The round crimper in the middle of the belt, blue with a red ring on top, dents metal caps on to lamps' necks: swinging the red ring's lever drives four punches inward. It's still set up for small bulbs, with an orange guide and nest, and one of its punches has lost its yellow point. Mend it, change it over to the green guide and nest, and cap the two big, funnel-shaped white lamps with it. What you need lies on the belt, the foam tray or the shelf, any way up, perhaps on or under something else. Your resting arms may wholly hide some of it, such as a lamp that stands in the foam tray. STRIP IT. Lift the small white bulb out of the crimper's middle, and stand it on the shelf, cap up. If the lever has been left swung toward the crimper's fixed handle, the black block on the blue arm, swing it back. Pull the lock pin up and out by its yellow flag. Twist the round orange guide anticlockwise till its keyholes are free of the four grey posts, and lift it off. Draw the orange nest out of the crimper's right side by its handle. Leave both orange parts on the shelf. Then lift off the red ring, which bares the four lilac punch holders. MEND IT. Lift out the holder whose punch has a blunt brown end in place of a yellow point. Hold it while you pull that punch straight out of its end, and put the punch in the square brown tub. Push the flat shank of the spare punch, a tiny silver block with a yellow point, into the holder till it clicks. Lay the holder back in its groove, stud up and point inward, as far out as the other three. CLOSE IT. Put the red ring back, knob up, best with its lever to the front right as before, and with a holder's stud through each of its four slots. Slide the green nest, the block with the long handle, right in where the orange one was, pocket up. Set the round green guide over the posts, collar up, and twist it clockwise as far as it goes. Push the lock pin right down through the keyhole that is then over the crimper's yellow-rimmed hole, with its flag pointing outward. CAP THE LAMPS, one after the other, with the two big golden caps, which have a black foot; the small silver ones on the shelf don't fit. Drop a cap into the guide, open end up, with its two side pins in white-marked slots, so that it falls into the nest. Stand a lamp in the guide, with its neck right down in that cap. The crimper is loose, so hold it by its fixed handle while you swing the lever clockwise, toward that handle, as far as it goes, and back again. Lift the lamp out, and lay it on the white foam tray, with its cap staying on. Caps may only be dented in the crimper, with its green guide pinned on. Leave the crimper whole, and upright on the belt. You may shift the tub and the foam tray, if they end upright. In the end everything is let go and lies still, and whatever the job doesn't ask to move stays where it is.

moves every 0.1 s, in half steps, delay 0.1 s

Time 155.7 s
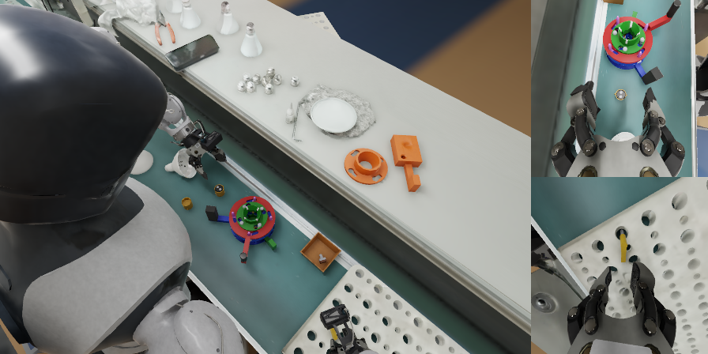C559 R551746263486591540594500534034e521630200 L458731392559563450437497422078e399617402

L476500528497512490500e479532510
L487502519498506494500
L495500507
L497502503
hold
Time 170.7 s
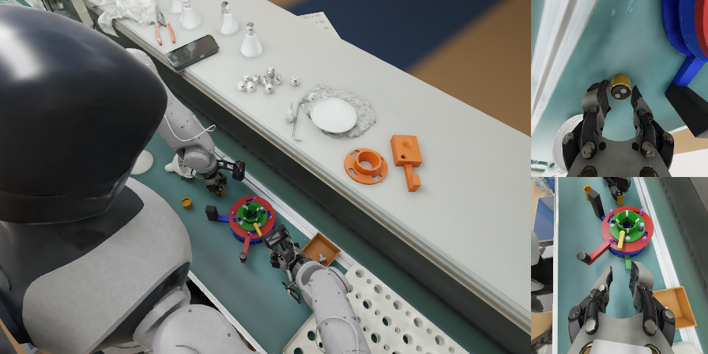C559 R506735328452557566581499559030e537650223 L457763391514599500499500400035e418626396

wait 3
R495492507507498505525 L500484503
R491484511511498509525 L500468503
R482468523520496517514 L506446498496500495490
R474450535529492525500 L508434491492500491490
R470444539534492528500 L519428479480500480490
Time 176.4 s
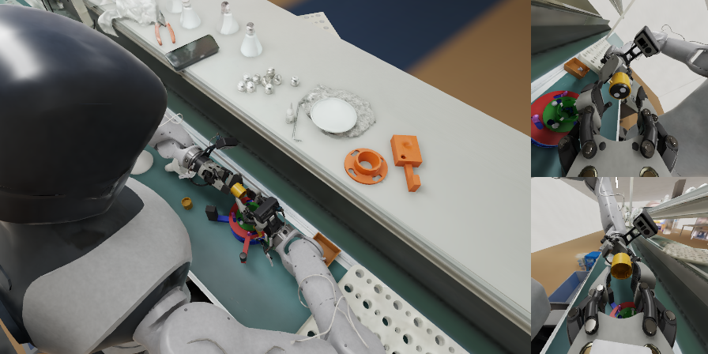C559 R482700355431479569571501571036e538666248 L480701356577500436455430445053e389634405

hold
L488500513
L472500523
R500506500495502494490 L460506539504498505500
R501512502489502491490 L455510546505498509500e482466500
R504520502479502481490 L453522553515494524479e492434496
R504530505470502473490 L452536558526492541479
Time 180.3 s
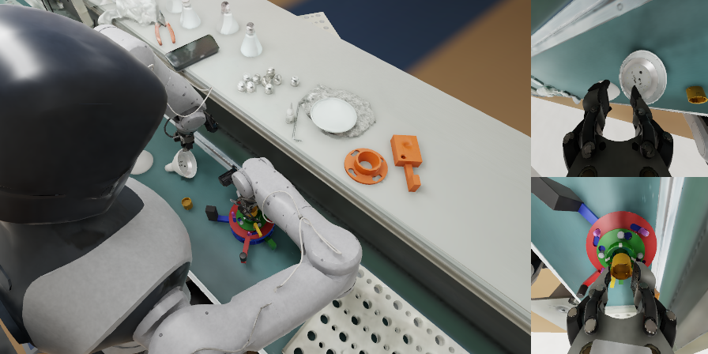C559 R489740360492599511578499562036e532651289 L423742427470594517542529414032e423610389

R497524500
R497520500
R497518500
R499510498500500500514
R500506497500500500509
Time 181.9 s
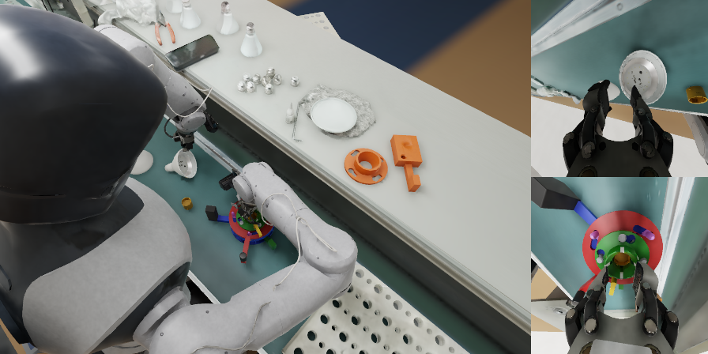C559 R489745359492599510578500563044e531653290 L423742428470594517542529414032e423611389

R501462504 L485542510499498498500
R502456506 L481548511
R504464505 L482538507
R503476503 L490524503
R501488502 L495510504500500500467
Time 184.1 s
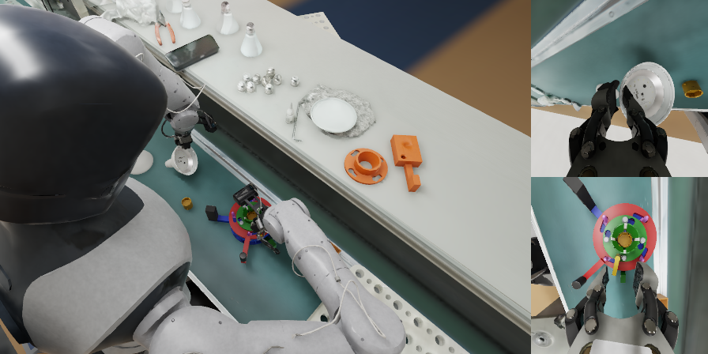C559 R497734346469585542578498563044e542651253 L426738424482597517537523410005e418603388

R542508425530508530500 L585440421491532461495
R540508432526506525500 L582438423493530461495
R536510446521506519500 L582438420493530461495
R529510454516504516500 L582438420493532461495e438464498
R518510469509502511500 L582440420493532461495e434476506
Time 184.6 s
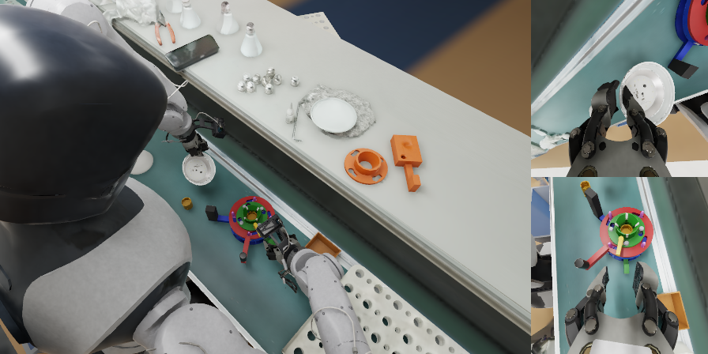C559 R505733332454562564580498560044e538652226 L447724404521597510515507401005e407588384

R513510478505504506500 L586438419493532461495
R504506489 L588448418491522461495
R502506493 L588458418486512459495e467518526
R500504497 L576486428483490465495e478544542
R500504497 L568508438478472471495
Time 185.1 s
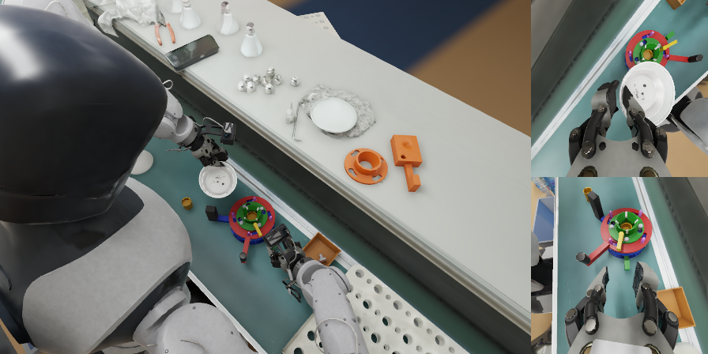C559 R507734329452557567581499559044e536652222 L469711384555584497499497400005e397588388

R500504497 L553526448476466481495
L543534458477462485495
L534536466478462490495
L531534469478464490495e511582535
L529526475484472490495e508574528
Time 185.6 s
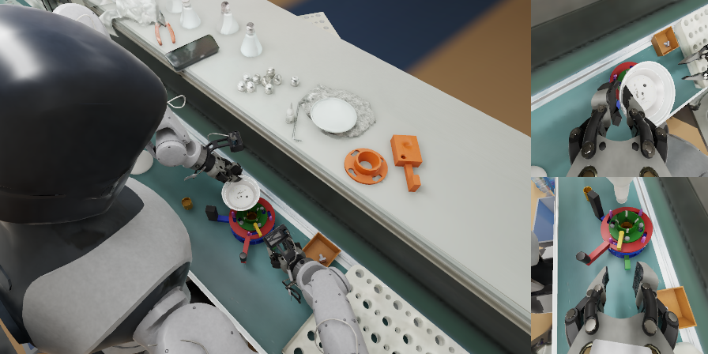C559 R507735328452557567581499559044e536652222 L482717375568573504530477407005e400604397

L522522476486478493495
L514514486490484495495
L509508489495492497495
L506504495
L503500497
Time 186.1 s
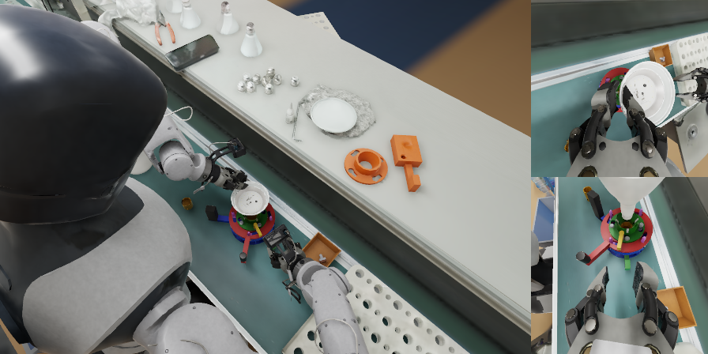C559 R507735328452557567581499559044e536652222 L486721372570571509543468415005e402616401

hold
hold
L502504499
L500508500
L500512500
L500508500
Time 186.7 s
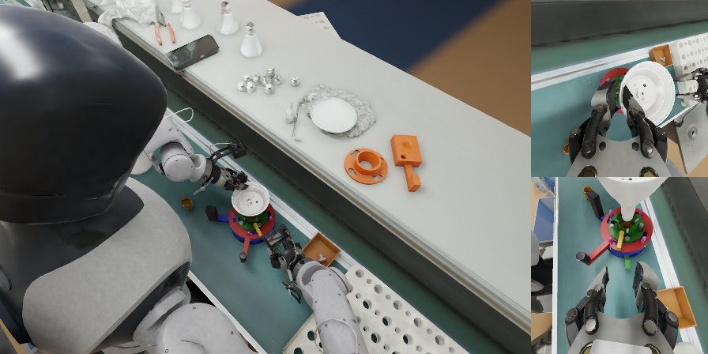C559 R507735328452557567581499559044e536652222 L486722372570570509543468416005e402617401

L499508498
L499510498
L499512498
L500508500
L500508500
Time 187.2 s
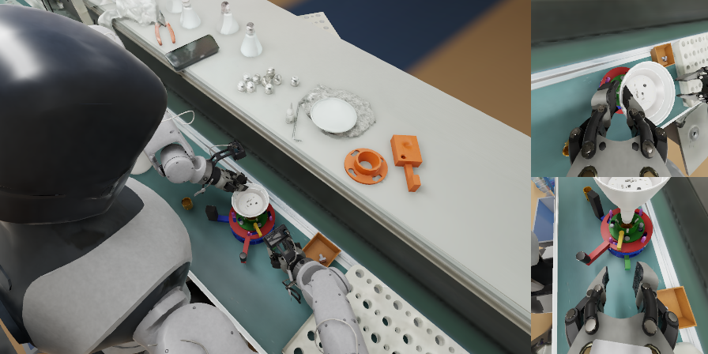C559 R507735328452557567581499559044e536652222 L485724372570570509543468416005e403618401

L500512500501500502495
L499514498
L502510499
L502508499e516500494
L502510499e519500494
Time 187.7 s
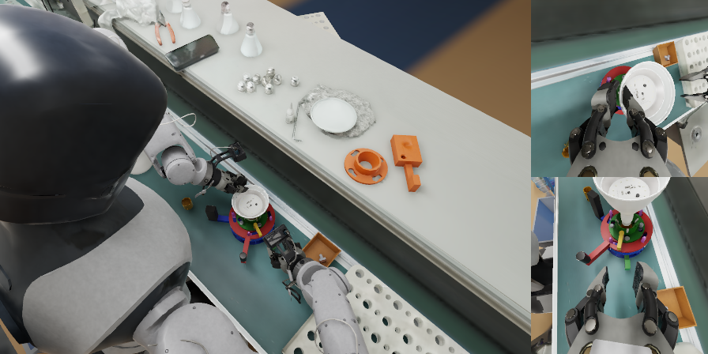C559 R507735328452557567581499559044e536652222 L485727372570571509543468416005e404620401

L500510500
L501508502
L500510500
L500510500
L500510497
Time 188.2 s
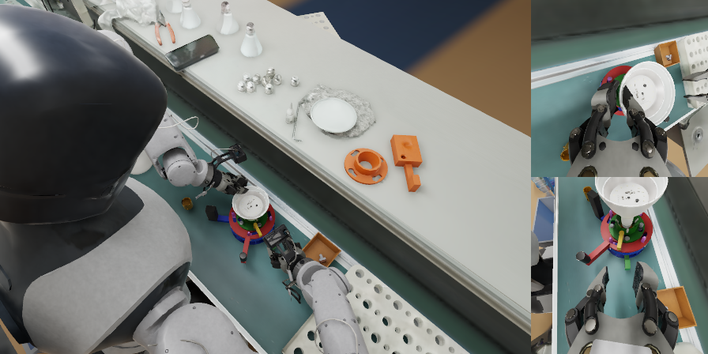C559 R507735328452557567581499559044e536652222 L486729372570571509543469415005e407620400

L500512497e520502493
L502512499e522500492
L500508503
L501506502
L502508499
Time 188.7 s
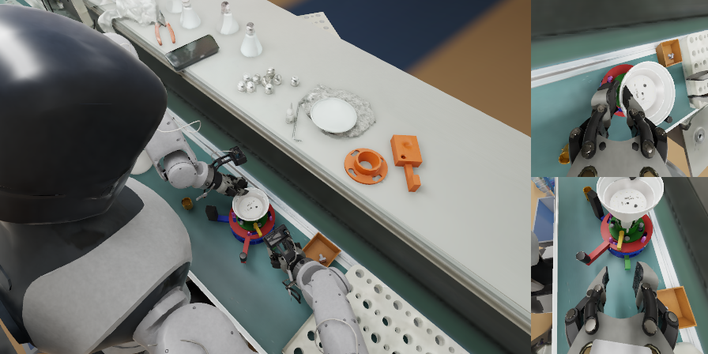C559 R507735328452557567581499559044e536652222 L485731372570571509543469415005e410621400

L500508497
L499508498
L500510500e521500490
L502508499e522496489
L501506502
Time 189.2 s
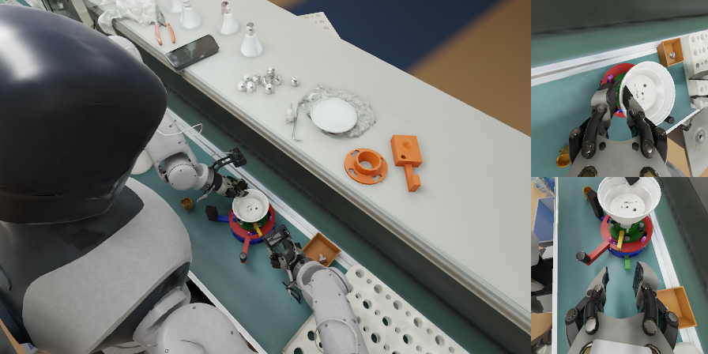C559 R507735328452557567581499559044e536652222 L485734371570571509543468416005e411622399

L501508502
L500508500
L500508497
L502510499e521500490
L500508497e522498489
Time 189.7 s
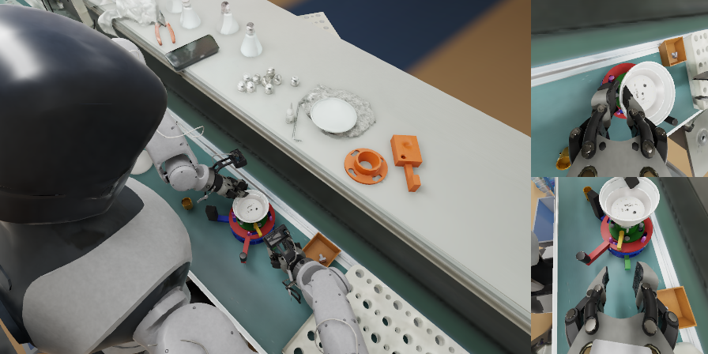C559 R507735328452557567581499559044e536652222 L485735372570571509543468416005e413623398

L500506500
L501508502
L500506500
hold
hold
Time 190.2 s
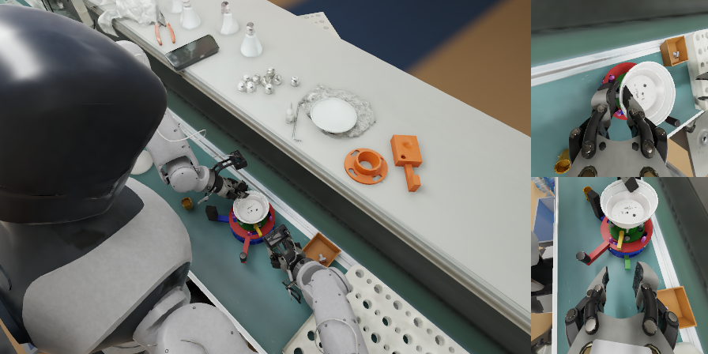C559 R507735328452557567581499559044e536652222 L486737372570571510543469415005e416623397

hold
R494500500498494494505 L500502497500500500527
R489500496494488490505 L499502498500500500527
R475498498490476479500 L487488498500500500520
R467498499488468471500 L476474497502500499505
R460494499487464466500 L463466497502502499521
R460494499486464465500 L455464496503504500521e479456500
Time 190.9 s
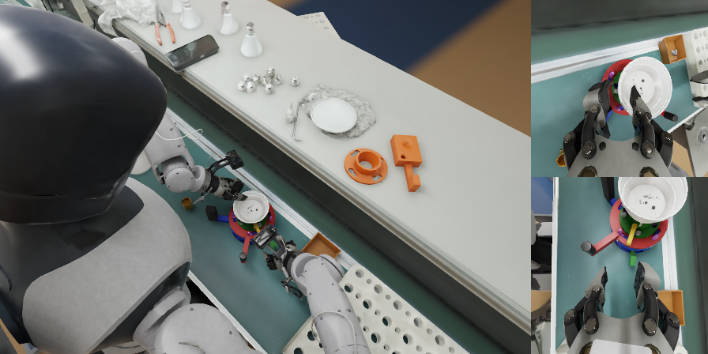C559 R503737326453572552569492572048e538651226 L482734371570571509543469415035e414620397

R457492499487462466500 L437474493511520504512e483452496
R459494498487460466500 L422486488516534507500
R458496496484462466500 L411510491522540510500
R456496498484462466500 L412526488525544511500
R455496496484460466500e510510586 L420542489523542512500
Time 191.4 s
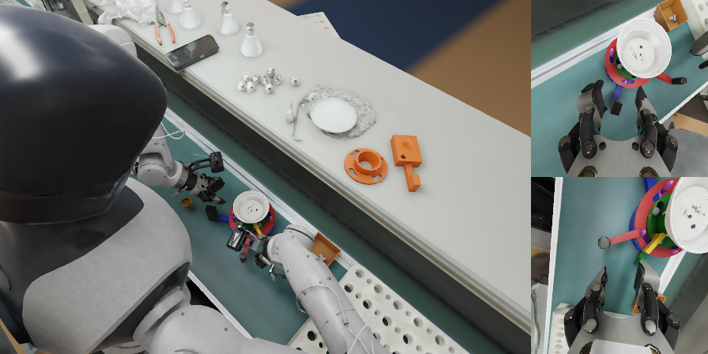C559 R494738323468591526539488591048e541651239 L464732367568573500519482403051e412612396

R455498496484460466500e503510594 L427552491520540512500e526528497
R453498497487462469500 L441550492518532509500e517536501
R458498496485464470500 L451544494514524507500
R466498497488470476500 L471528493507518505500
R473498502492474481500 L482518497505510503500
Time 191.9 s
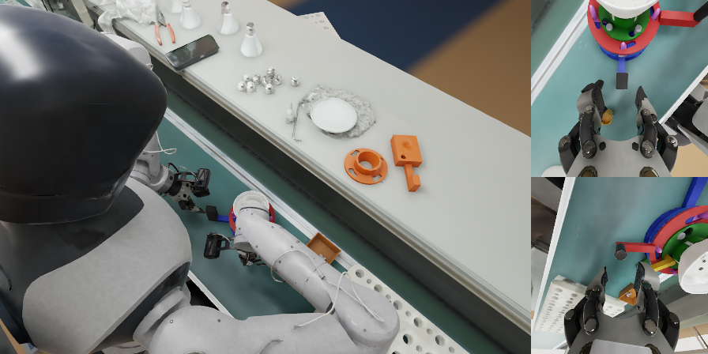C559 R486738321491600505506496600048e542652262 L449742364562578492490498401051e418617394

R484500500496484485500 L493508501
R488498502498490491500 L496504498
R494498500499494496500e495482525
Re497482515
hold
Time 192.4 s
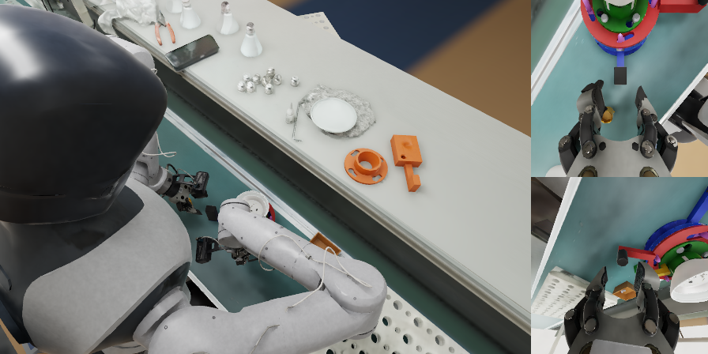C559 R482738321500600501495499600048e540650273 L447744364561579492487500401051e420619394

hold
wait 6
R501516502 L510512499
R501530502498502501500 L521526498
R499546498 L529538494
R499552498 L533542493
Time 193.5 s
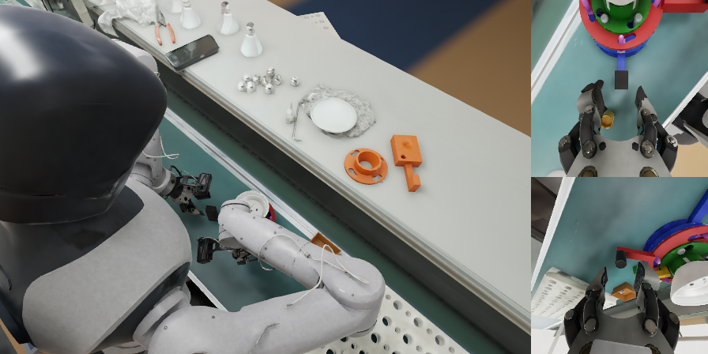C559 R483742322500600501495499600048e539651274 L450748364561579492487501401051e421622394

R499542496 L526532494
R499528496 L519522494
R497514497500500500460 L507510496498500501460
R497506497500500500460 L502502499498500501460
R499502498498500501466 L500500500500500500462
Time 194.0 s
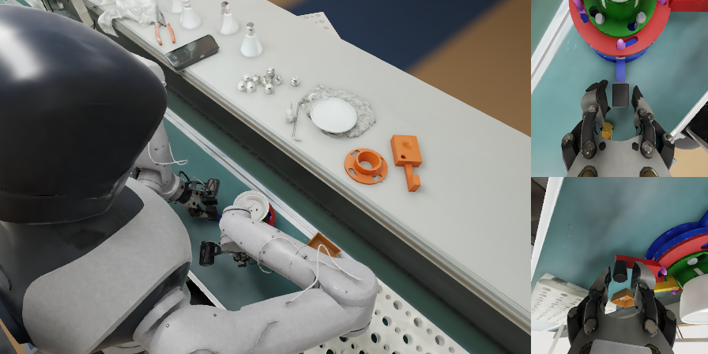C559 R483749322500600501495499600030e538655274 L454754363561579492487500401032e423628393

R500502500498502501477 L502500499500500500475
R499502498500502500477 L502500499500500500475
R500502497500500500477 L500500500500500500475
L500500500
hold
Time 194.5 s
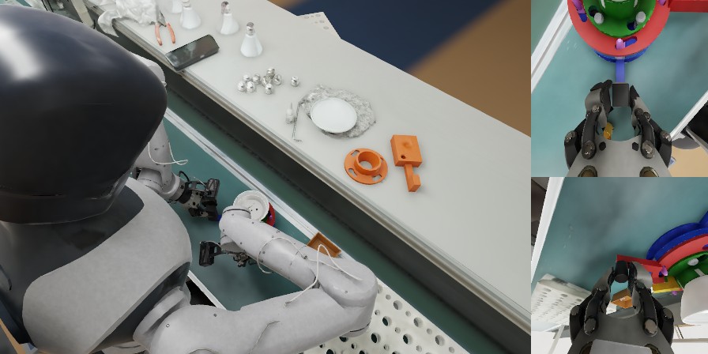C559 R483749322500600501495499600024e538655274 L454754363561579492487500401026e423628393

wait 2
R490500501
R481500503
R465500511 L502500499
R455500517 L503498497
R453498522 L505496493
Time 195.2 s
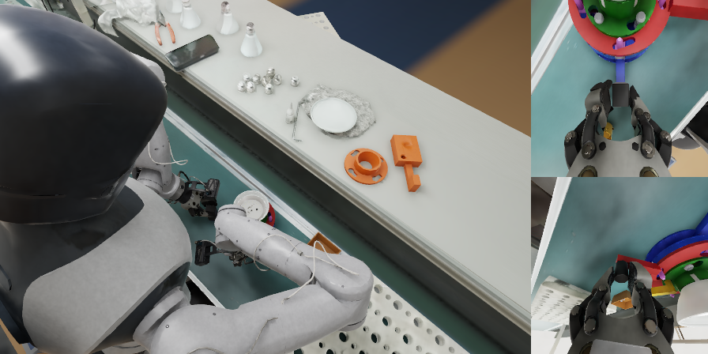C559 R478749322500600500496500600024e536656278 L454754363560579492487500401026e423628393

R457496526 L505494488
R461494528 L508494485
R466494528e480492541 L509492482
R474494525e483486535 L510492481
R484494524 L510492481
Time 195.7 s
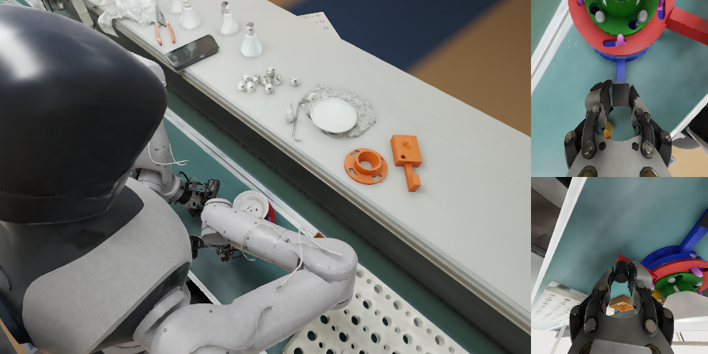C559 R470749326500600499496501600024e532658286 L454754363560580494488501401026e424628393

R496496519 L508492485
R499496517 L508492485e509498492
R500496516 L508492485e509498492
R500496516 L507492484496504495490
R500496516 L507492484496504495490
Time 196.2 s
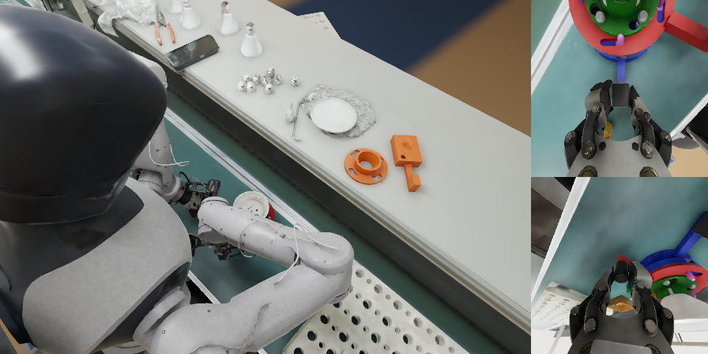C559 R468749327500600499495501600024e530657289 L455754363559580494488502401026e425627392

R500496516 L507494484495502497490
R500496516 L509494482
R500496516 L509494482
R494494521 L509492482
R489494527 L509490479495502497490
R489492527 L510490478495502497490
R492492528506502500490 L512488474495504497490
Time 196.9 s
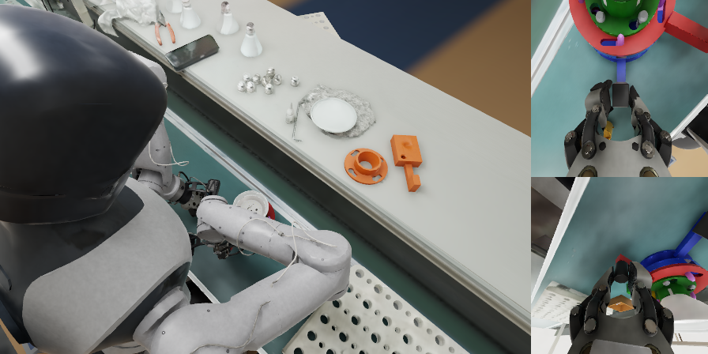C559 R468749327500600498495502600024e530657290 L454754364559580495488502401026e425627392

R492492525506502500490e493484516 L512488471493504495490
R494492524506502500490e494484515 L514488470493504495490
R495492522507500499490 L514488470493504495490
R495492522508500501490 L514488470493504495490
R495492522507500502490 L514488470493504495490
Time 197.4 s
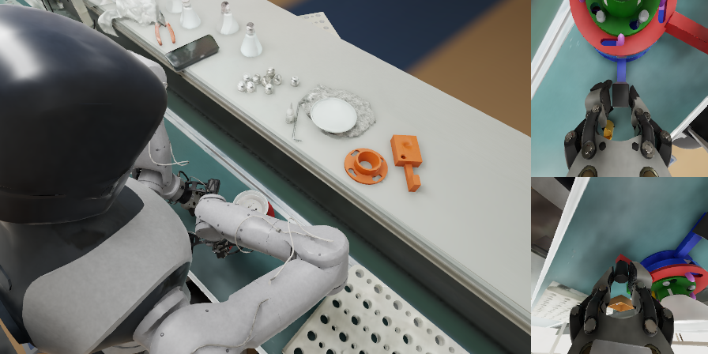C559 R467749328501600497495503600024e529656292 L454754364559581495488503401026e425627392

R495492522507502502490 L514488470492504494490
R497492521506502500490 L514488470492504494490
R497492521506502500490 L514488470492504494490
R505496509507500502490 L509494482493504495490
R515498496507500502490 L505498493493504495490
R535500483 L502500496493504495490
R550500476 L497504505
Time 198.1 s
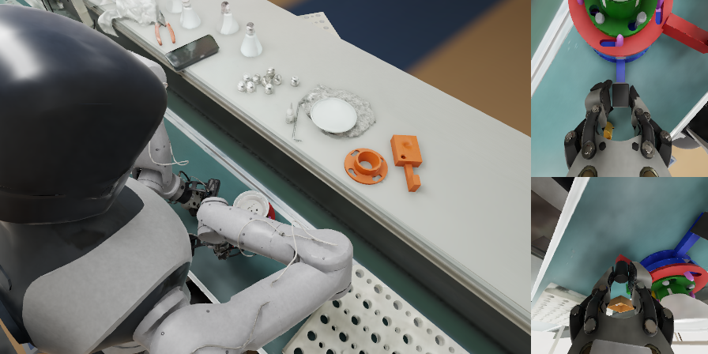C559 R469749326499600500495500600024e531655289 L455753363560580492486501401026e425627392

R562500477 L495502507
R564500480 L495502507
R561500485 L495502507
R555500490 L495502507
R533498499 L495502504
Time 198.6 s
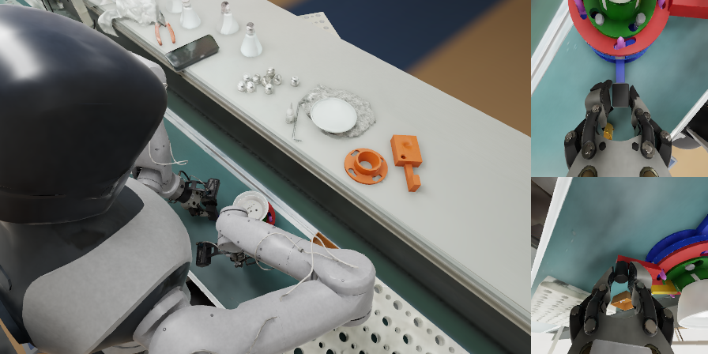C559 R481749321499600501495499600024e537652278 L455754363561579491485499401026e424628393

R515498503 L495502504
R501498507500500497521 L498500501
R498496510500500497521 L500498497
R498478510502500499517e502498499
R499462508e505490490
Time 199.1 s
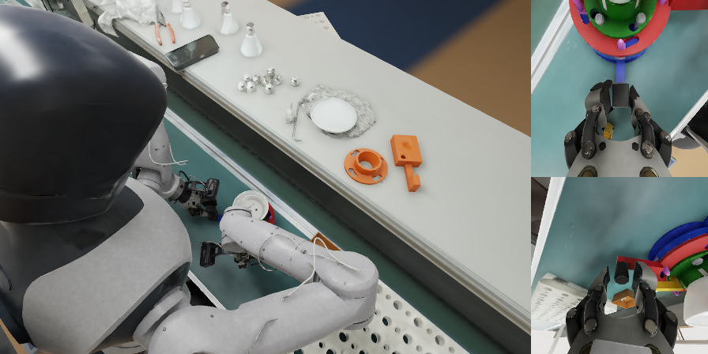C559 R483748321500600500495500600042e538650276 L454754363561579491486500401026e424628393

R501446510504498502500
R506436513506496500500 L503498497
R520442536516486500493
R528452555523476502493
R539456571529470504495 Le511500491
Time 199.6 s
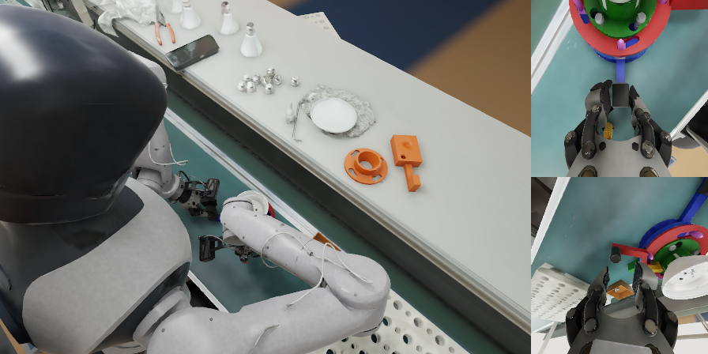C559 R485736325498600506487494599040e540645272 L454754363560579492486500401026e424627392

R545454585534464506500 Le512500492
R543464576531470505500
R539474564527476504500e506480474
R524490540515486503500e503468497
R520500527507494499500
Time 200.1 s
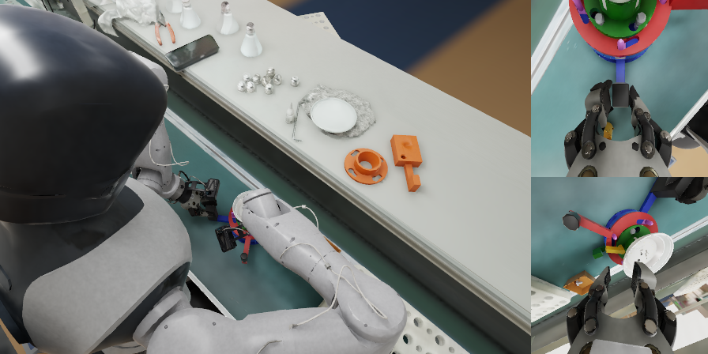C559 R493728343488595529461469587037e543643263 L454753363560579492486500401026e426627392

R505518522504496499500
R500530521e495488531
R495530512e494482534
R502520512
R501508510
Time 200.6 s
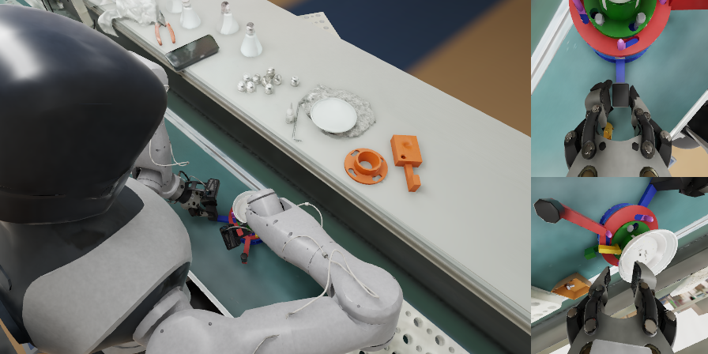C559 R494734347487594531460466585037e542640268 L454753363560579491486500401026e426627391

R500500506
hold
hold
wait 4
R500508503503498500488
R501516502503498500488
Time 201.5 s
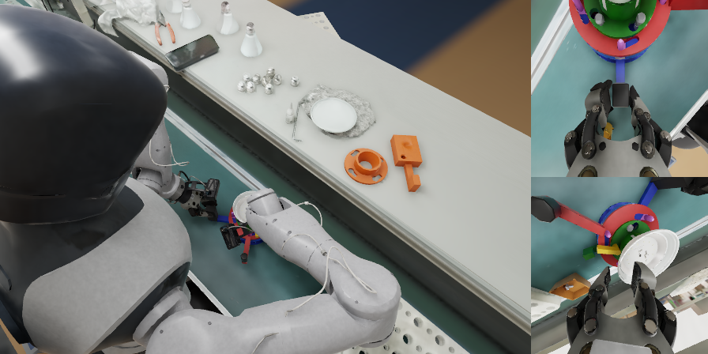C559 R494734348487594532459466585035e542640269 L454753363561579491486500401026e426627391

R500520497498500501493
R500516500e496488519
R498510501500500500475e496486517
R504504502499500498475
R503500500499500498487
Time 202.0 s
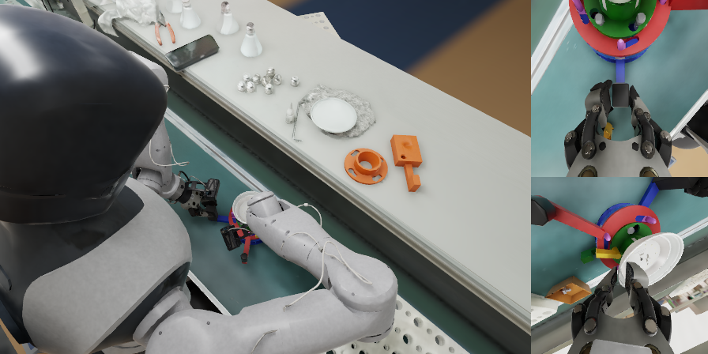C559 R493737348487594532459465584013e541639271 L454753363561579491486500401026e426627391

R503500500499500498488
R503500500500500500488
R503500500500500500488
hold
hold
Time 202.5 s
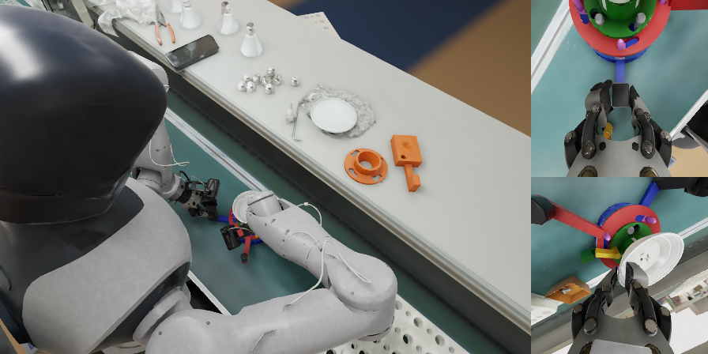C559 R493737348487594532459466584013e541639271 L454753363561579491486500401026e426627391

R502486499
R502470499
R501452502
R500444503
R498432507e499446493 L497502503
R498430504e496440493 L497502503
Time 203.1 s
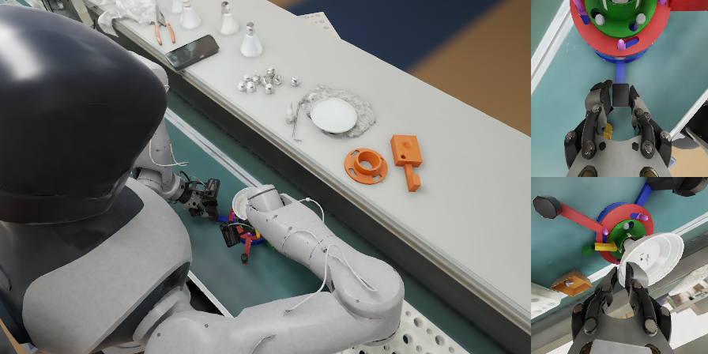C559 R494728348487594531460466585013e542634269 L455753363561579491486500401026e426627391

R500430503 L497502503
R498434501 L497502503
R503454500
R504474499500498497490e490454501
R526482475495498488490e486442496
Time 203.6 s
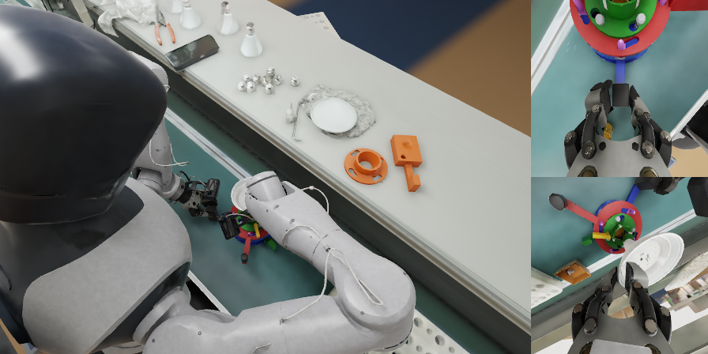C559 R494714348487594532459466585013e541623265 L455753363561579491486500401026e426627391

R549480459490494479490
R574478435484492472490
R592474423482492466490
R594486416482492463490e486450459
R592500414482492463490e473436478
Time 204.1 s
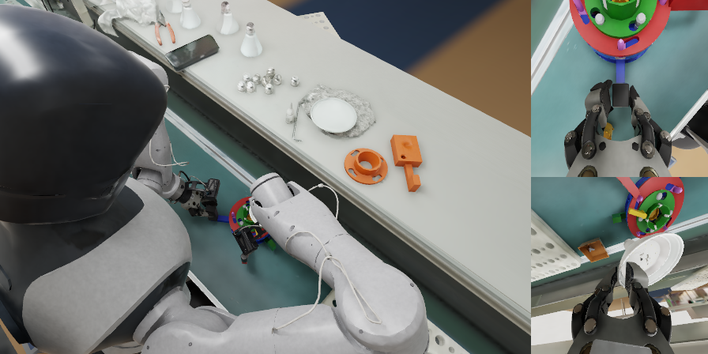C559 R512710333509598519449488585013e538612260 L455753363561579491486500401026e426627391

R591516410478490461490
R591524410478490461490
R584534408477490464490e482470515
R583536406477492464490e484478527
R585538405477492464490
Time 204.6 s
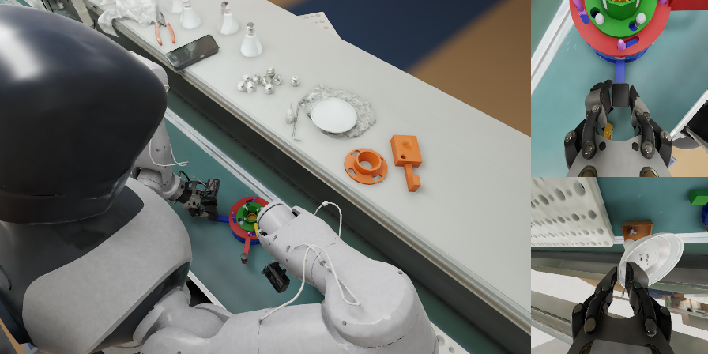C559 R536715310541591504444522580013e534602259 L455753363561579491486500401026e426627391

R582540405476490465490
R578542403474492467490e503520550
R579542404476492465490e503530560
R574538414479490468490
R565536419480492473490
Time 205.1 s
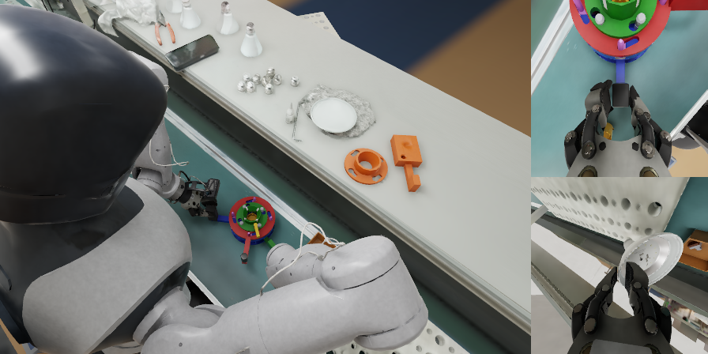C559 R559724288569572493451554569013e534606268 L455753363561579491486500401026e426627391

R550530435483496480490e503544553
R537526445486498483490e493536560
R528514471490494488490
R516512479492496494490
R507506489e489508530
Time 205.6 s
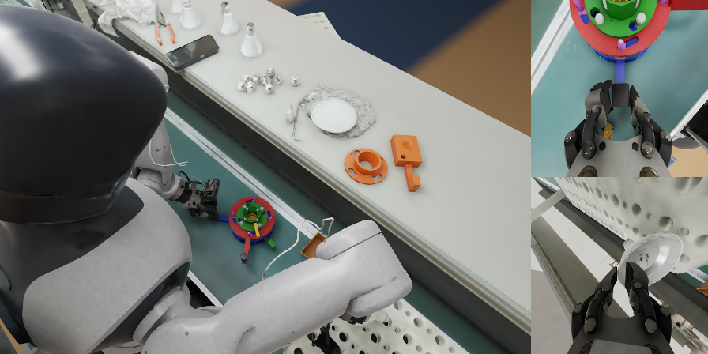C559 R570729275580558488459569560013e535615278 L455753363561579491486500401026e426627391

R499504496e488502529
hold
hold
R499504498
R499504498
hold
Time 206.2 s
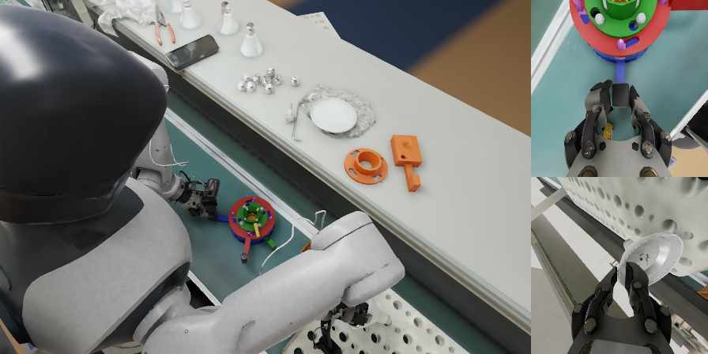C559 R571730274581557488459570559013e533616281 L455753363561579491486500401026e426627391

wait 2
R488494510504504505490 L500500500500500500527
R475488523509506508490 L500500500500500500527
R449472554519512516490e461440519 L493488501500500500522
R427462572524520522490e447418521 L484478500500500500505
R420448594528516524490 L477468504499500496500
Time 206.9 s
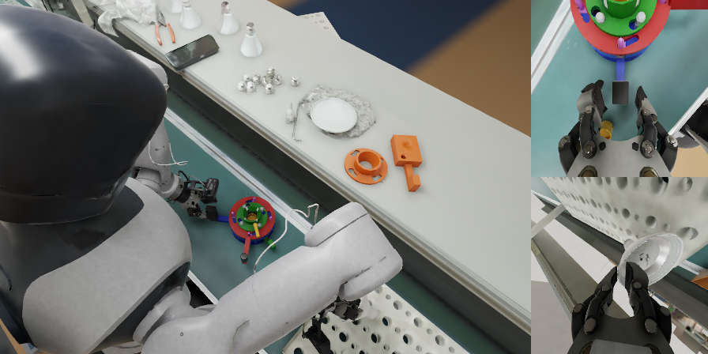C559 R562728280574566486459560568013e530609282 L453752363560579492486500401051e425627392

R414446596530518527490 L473464505499500493500
R411446596530522527490e454424473 L468470506498500486500
R411446599530522527490e454434479 L469476503498500476500
R414444599531520524490 L464488501496498477500
R414446596532520525490 L467494499496498480500
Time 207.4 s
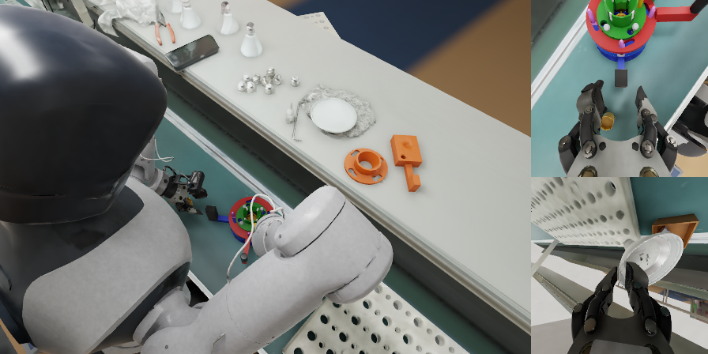C559 R539716302552585491464531588013e519591278 L447744364571569490486501401051e419626396

R412448598532520528490 L480496501498500486500e460528521
R412448598532522528490 L487500500498500491500e469518516
R409464597533524527490e489488496 L496500501
R404480597533524527490
R402512585530522530490
